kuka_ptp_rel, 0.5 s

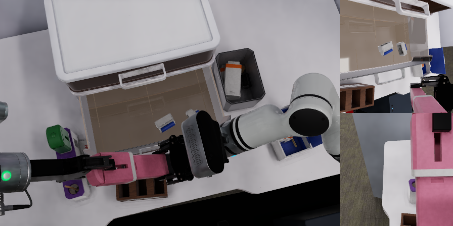R joints 29 108 -102 -103 66 84 -43, 261 20 246, 0 66 -75, 100 0 0, 44. L joints -25 -69 93 100 -110 -84 -30, 265 127 345, -2 -72 -70, -1 -70 72, 33. Camera 159 27 978, 27 -6 -96, -21 -98 0

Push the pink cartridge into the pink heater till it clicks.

R: PTP_REL {A1 -0.12, A2 -0.01, A3 -0.02, A4 0.01, A5 0.01, A6 -0.03, A7 0.00}
R: GRIP(0.0)
L: PTP_REL {A1 -0.76, A2 -3.42, A3 3.48, A4 1.16, A5 4.10, A6 3.03, A7 -1.35}
L: GRIP(0.5)
